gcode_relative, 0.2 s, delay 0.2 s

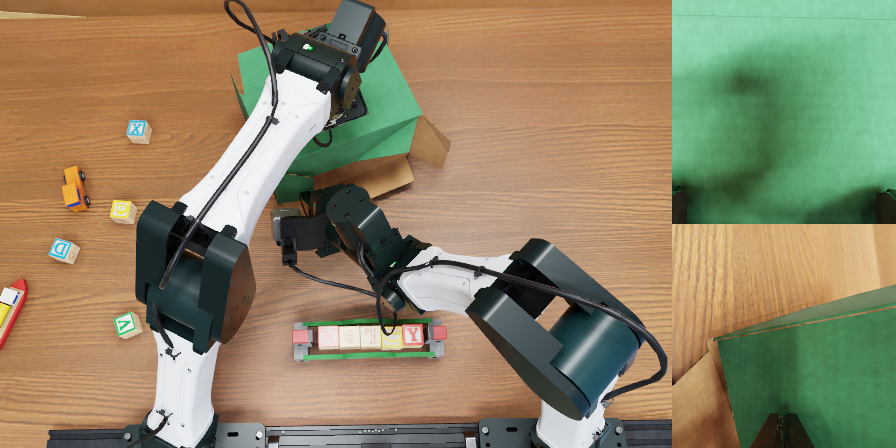R 361 89 77, 66 56 -50, 63 -6 77, 0. L 461 71 160, 39 14 -91, 38 -93 2, 77. Camera 37 37 882, 33 1 -94, -2 -100 -1

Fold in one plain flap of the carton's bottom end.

T1 G91 G1 X-24.2 Y-14.3 Z-4.7 A-0.1 B-0.1 C-0.1 S0.0
T2 G91 G1 X0.0 Y0.0 Z0.0 A0.4 B0.1 C0.0 S77.4
